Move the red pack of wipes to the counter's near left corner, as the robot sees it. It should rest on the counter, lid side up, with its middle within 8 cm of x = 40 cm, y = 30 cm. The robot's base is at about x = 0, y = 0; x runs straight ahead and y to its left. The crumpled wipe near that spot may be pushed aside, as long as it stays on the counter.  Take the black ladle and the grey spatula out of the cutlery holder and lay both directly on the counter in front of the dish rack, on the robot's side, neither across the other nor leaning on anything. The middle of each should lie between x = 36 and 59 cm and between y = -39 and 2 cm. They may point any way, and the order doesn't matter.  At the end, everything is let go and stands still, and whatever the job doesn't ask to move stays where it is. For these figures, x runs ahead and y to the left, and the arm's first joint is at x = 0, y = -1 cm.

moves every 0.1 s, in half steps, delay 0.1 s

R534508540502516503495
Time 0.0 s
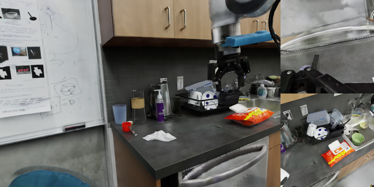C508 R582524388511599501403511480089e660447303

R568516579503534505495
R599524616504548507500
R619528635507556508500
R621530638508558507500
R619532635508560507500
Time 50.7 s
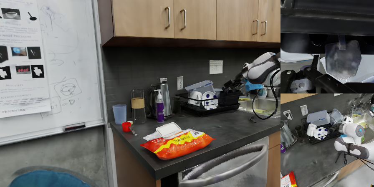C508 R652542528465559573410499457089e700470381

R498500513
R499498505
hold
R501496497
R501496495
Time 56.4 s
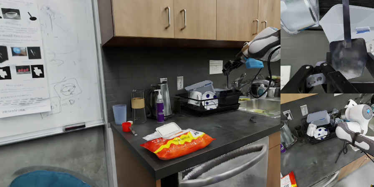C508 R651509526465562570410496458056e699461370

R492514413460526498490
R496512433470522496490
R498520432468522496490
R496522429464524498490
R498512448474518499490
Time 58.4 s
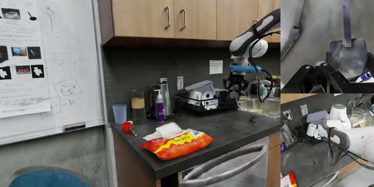C508 R641548483488599499403489521056e672445372

R471546498470516508490
R474556494466520508490
R480546502473516506490
R478558501469516506490
R478566499465518504490
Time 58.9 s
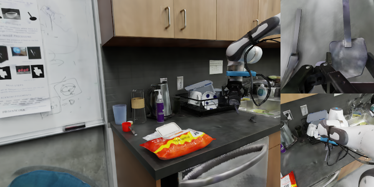C508 R637558477486597481406493534056e674451381

R484552504473514501490
R484560509476514502490
R487560510478512501490
R491550512482510501490
R492550518488506500490
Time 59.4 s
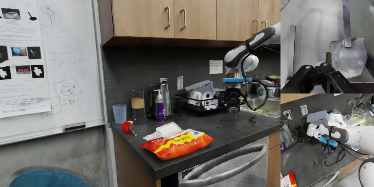C508 R634568473482592466410498543056e678458389

R494546522493502500490
R498542520
R499532522
R500528523
R499526526
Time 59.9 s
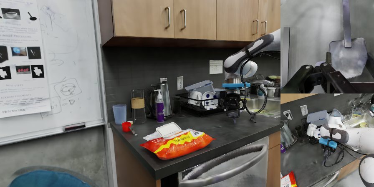C508 R634575472481590462411500545056e680463393

R499528526
R499528526
R497530527
R497532527
R496526530
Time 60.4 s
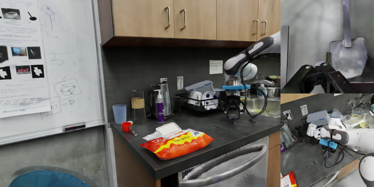C508 R634578472481590461411500545056e681465395

R496520530
R496516530
R498512529503502498522
R498512529503502498522
R497510523502502499522
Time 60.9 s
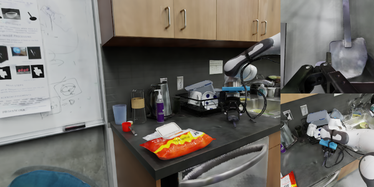C508 R634580473481590461411500545059e681467396

R496510516500500500515
R498506508500500500505
hold
hold
R504496495
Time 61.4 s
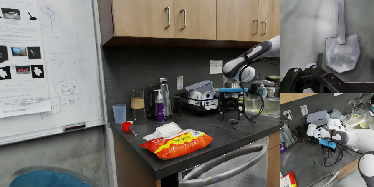C508 R633582476481591462411500545078e682469398

R504494495
R503496494
R503496494
R503496494
R503496494
R503496494
R502496496
R502496496
R501496497
R501498497
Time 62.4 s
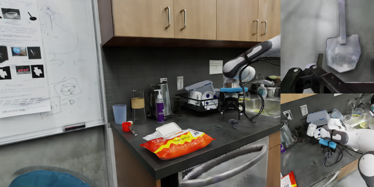C508 R633582476481591462411501545078e681469398

hold
hold
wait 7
R500462500
R500424500
R510392494
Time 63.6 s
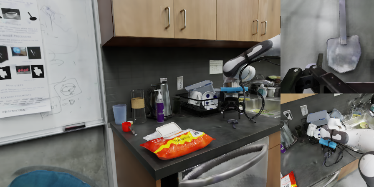C508 R634580475481591462411501545078e681468397

R521376488
R531372482
R540376477
R545380474
R547382473500500507500
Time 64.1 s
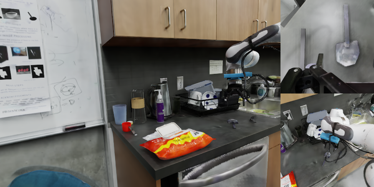C508 R639559473484591463411503546078e681460388

R531416482500498507500
R514448492500498507500
R499476498500498507500
R489490501498496508500
R488492502499498510500
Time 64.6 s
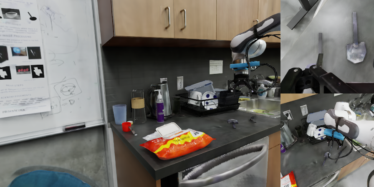C508 R645547470484592463412504546078e680454381

R488492502499498510500
R491494505498498508500
R496494505
R500496507
R500498507
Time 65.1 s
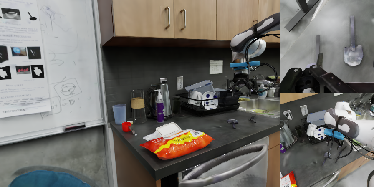C508 R644546469482591462411501545078e680454381

R497500506
R496502505
R495504503
hold
hold
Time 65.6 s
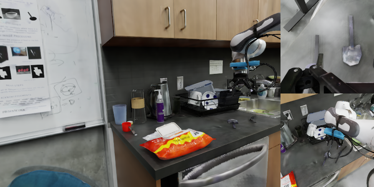C508 R644546470481590462411500545078e680454382

hold
hold
hold
hold
hold
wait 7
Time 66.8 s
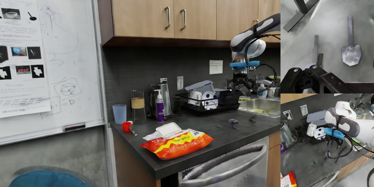C508 R644546470480590462411500545078e680455382

hold
hold
hold
hold
hold
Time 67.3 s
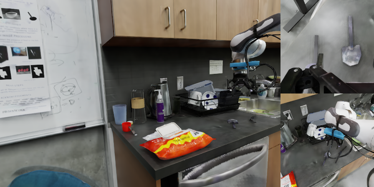C508 R644546470480590462411500545078e680455382

done
